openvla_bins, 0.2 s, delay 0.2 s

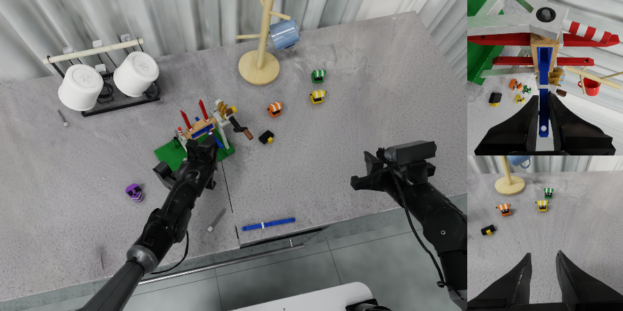R 297 1 631, -17 -51 85, 98 -19 8, 27. L -50 -29 703, 34 -76 55, -22 -63 -74, 9. Camera 759, -1 -40 -92

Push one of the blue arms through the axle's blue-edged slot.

128 128 128 128 128 128 70 125 125 131 128 128 128 0
